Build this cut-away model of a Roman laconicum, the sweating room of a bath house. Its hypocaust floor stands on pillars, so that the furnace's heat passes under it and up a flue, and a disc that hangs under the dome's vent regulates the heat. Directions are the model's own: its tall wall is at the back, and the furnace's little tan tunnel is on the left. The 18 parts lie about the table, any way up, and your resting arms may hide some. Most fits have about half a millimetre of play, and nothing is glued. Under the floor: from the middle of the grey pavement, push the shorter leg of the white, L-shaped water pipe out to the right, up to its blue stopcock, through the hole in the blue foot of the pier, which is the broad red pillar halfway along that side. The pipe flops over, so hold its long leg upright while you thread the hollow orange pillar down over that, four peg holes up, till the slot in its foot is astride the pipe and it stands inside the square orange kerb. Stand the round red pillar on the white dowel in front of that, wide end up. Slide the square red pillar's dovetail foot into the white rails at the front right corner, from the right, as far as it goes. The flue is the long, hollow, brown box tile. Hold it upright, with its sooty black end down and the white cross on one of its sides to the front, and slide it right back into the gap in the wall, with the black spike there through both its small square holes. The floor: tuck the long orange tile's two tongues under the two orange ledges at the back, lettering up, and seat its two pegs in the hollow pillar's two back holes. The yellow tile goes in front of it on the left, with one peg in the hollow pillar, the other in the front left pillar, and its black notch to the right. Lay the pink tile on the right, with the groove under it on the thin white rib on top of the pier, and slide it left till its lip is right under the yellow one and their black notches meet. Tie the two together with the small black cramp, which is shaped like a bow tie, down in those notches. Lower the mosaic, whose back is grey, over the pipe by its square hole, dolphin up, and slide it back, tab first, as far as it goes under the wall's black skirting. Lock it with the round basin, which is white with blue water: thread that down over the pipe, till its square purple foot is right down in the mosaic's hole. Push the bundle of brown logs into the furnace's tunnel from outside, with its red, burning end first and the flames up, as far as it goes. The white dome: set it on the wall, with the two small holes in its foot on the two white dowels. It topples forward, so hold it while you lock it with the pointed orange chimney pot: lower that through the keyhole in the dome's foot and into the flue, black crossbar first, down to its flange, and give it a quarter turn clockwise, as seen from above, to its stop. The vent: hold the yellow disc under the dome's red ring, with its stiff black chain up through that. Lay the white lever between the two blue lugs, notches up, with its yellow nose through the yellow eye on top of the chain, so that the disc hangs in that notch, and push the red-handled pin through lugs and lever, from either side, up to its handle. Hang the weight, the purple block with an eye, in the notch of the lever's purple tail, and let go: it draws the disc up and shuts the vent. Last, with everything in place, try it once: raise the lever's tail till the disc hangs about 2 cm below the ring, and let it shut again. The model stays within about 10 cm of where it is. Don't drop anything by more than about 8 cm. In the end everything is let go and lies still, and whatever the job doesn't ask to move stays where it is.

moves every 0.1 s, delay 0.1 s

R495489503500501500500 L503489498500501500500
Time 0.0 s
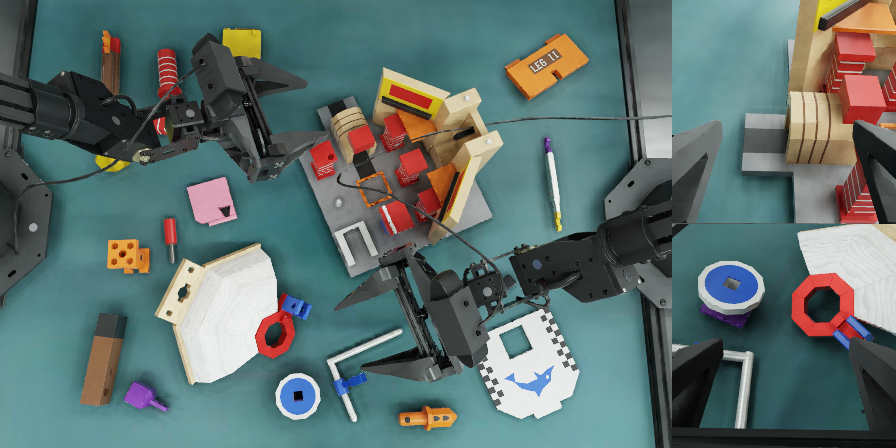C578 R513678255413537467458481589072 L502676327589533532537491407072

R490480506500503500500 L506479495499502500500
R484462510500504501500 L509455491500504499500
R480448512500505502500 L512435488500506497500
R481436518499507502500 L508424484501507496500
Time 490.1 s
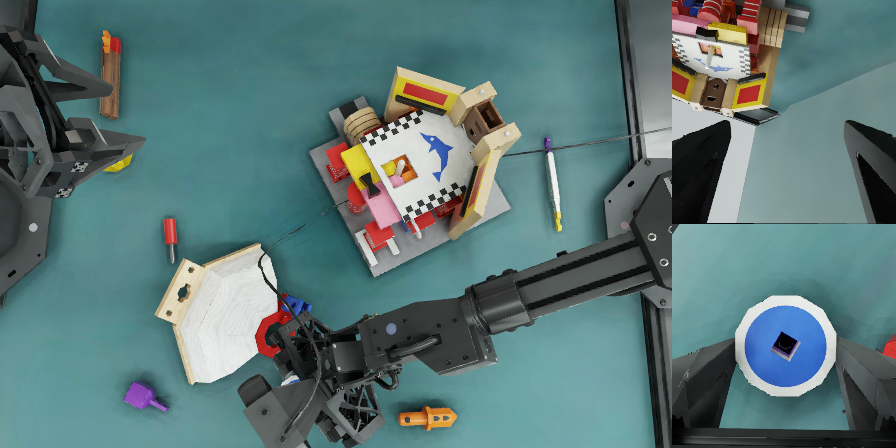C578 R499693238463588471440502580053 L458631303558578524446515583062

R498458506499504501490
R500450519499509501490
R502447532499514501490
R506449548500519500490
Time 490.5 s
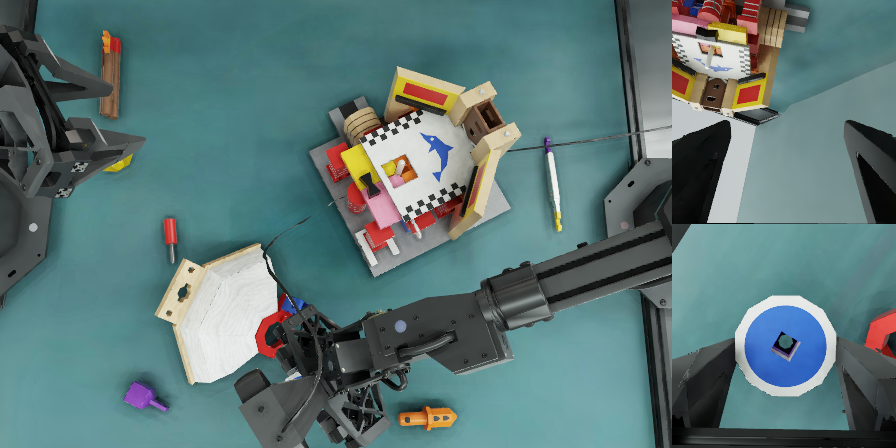C578 R500681241462589474447503585053 L458631303558578524446515583062

R511454559500523499490
R518461565501527498490
R522464567501529498490
R527470569502530499490
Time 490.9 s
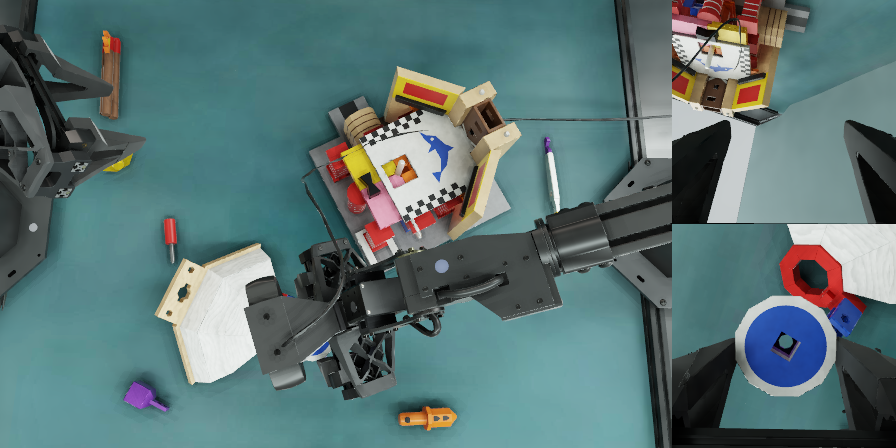C578 R504667261458590487477504597053 L458631303558578524446515583062

R530473570502531500490
R534477570502532501490
R536479570502533501490
R538481564502531502490
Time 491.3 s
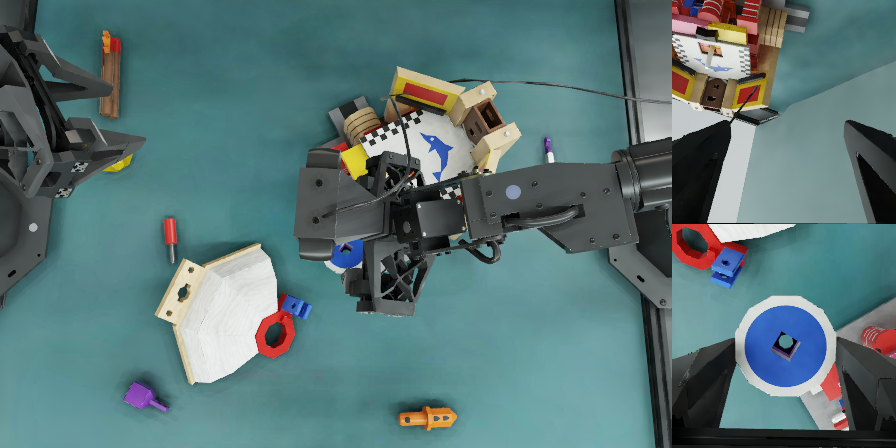C578 R516657287456589507522503598053 L458631303558578524446515583062

R538484559503530502490
R533488548503525503490
R529492540503521503490
R521503528502514501490
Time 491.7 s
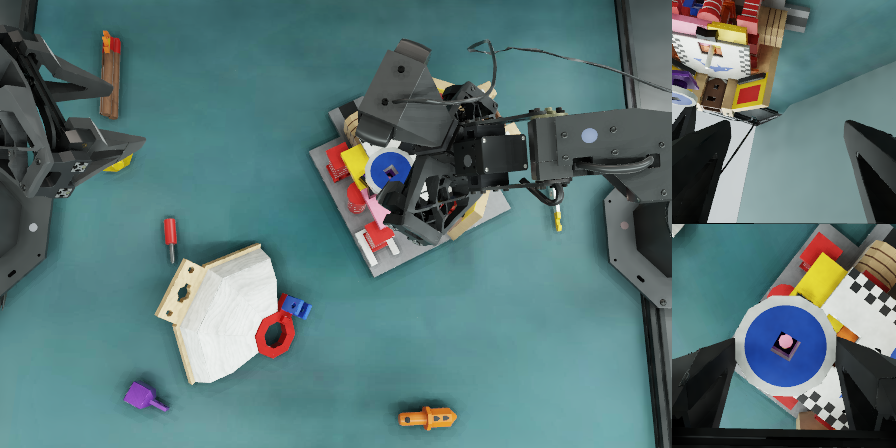C578 R525653301456587521547502588053 L458631303558578524446515583062

R514512519502509500490
R508512511501505499490
R504507507
R502503506
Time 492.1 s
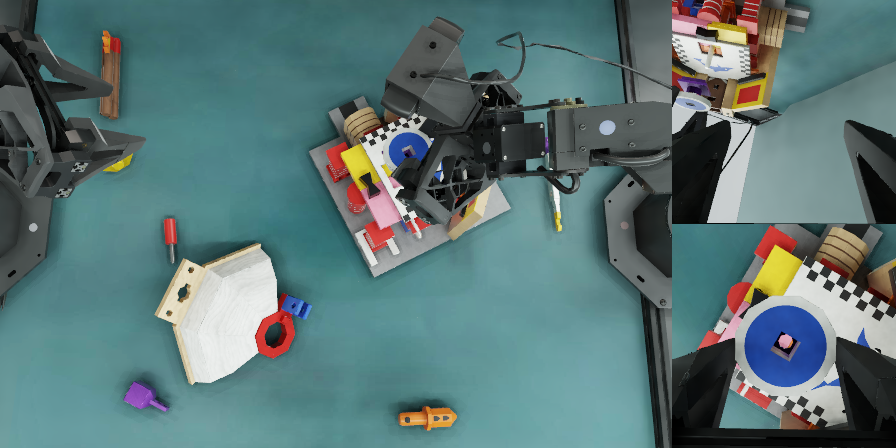C578 R528655305457587525553502585053 L458631303558578524446515583062

R502502505
R503502505
R503503505
R502502505
R502502505
R502502505
R502502505
R502502505
R502502505
R502502505
R502502505
R502502505
R502502505
R502502505
R502502505
R502502505
R502502505
R502502505
R502502505
R502502505
R502502505
R502502505
R502507506
R502511506502502498490
R502512506502502497490
R502513505502501497490
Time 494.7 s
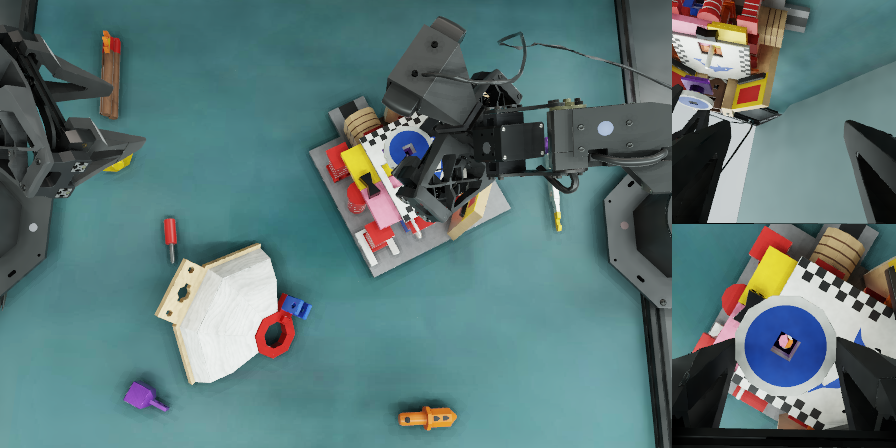C578 R528656306458587526554501584053 L458631303558578524446515583062

R502513504501501497490
R502512505
R501512505501501498490
R501511506
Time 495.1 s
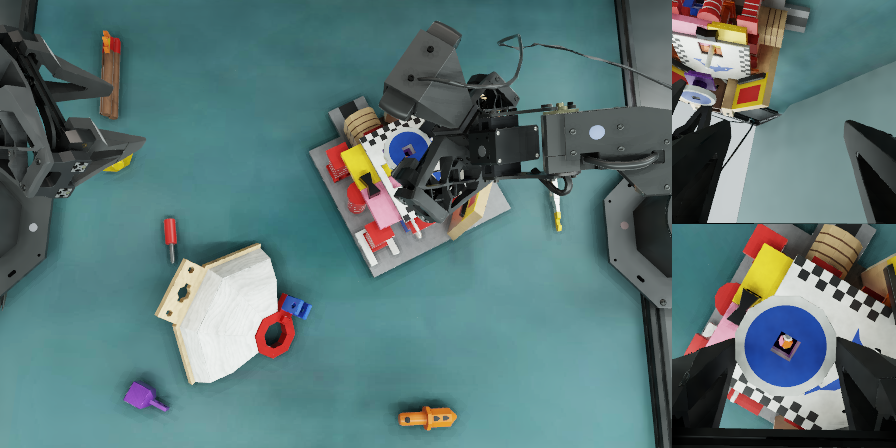C578 R529659306459587526554500584053 L458631303558578524446515583062

R502511506502501498490
R502509505
R502509504
R501506503
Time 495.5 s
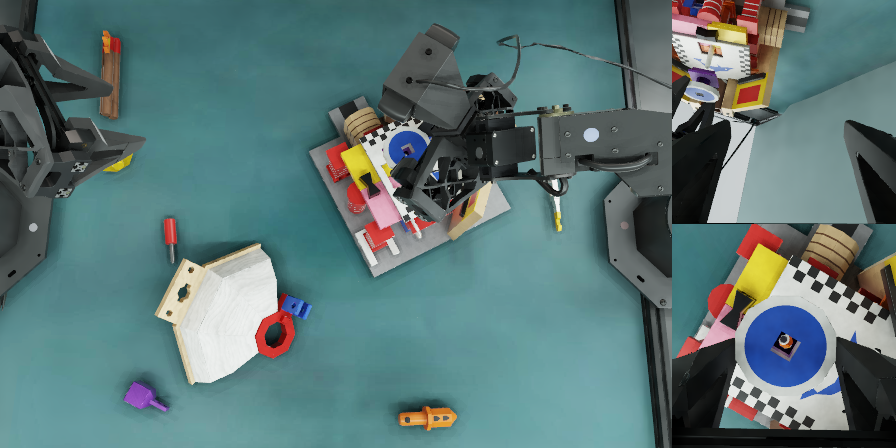C578 R529660307459587528554499584053 L458631303558578524446515583062

R501506503
R502506503
R502506503
R501506503
R501505503
R502506503
R502506503
R501506503
R501505503
R501506503
R501505503
R501505502
R501505503
R502505503
R501506503
R501505503
R501505503
R501505503
R501505503
R501505503
R502505502
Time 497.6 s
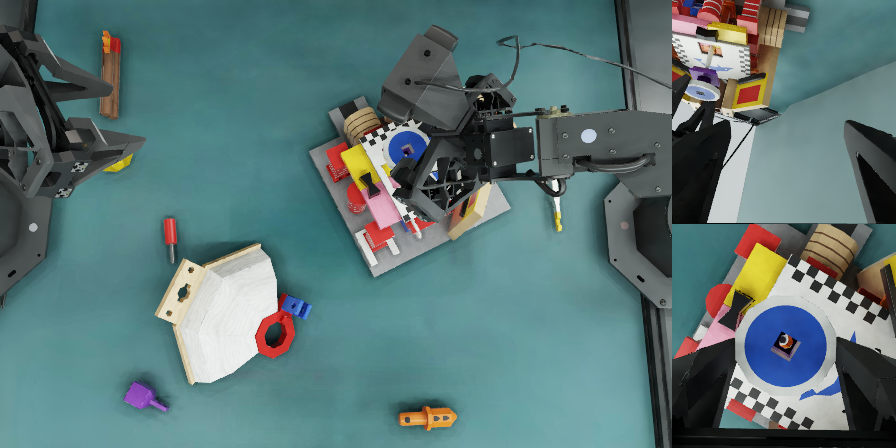C578 R529661307460587528554498584053 L458631303558578524446515583062

R501503501
R501501501
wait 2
R500501499
R499502497499499501490
R499501497
